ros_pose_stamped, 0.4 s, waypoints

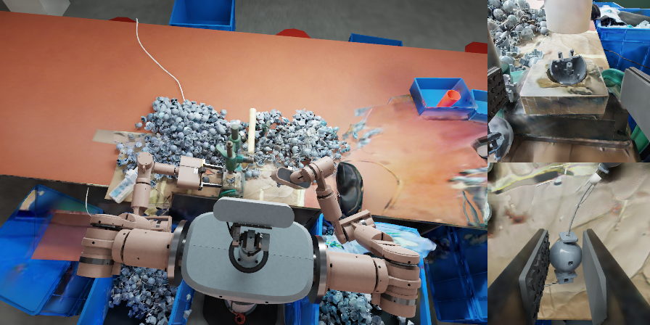R 445 -122 62, 34 19 -92, -16 -95 -25, 22. L 427 162 75, 8 -97 -25, -100 -9 1, 82. Camera -146 12 1259, 49 3 -87, 11 -99 2
right_pose: {position: {x: 0.4448, y: -0.1219, z: 0.0625}, orientation: {x: -0.975, y: 0.101, z: -0.163, w: 0.114}}
right_gripper: {position: 0.0216}
left_pose: {position: {x: 0.4273, y: 0.1619, z: 0.0749}, orientation: {x: 0.583, y: -0.532, z: 0.451, w: 0.417}}
left_gripper: {position: 0.0819}

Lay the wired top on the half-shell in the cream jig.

right_pose: {position: {x: 0.4098, y: -0.0496, z: 0.0407}, orientation: {x: -0.957, y: 0.134, z: -0.222, w: 0.129}}
right_gripper: {position: 0.0111}
left_pose: {position: {x: 0.4273, y: 0.1619, z: 0.0751}, orientation: {x: 0.583, y: -0.533, z: 0.450, w: 0.417}}
left_gripper: {position: 0.0820}
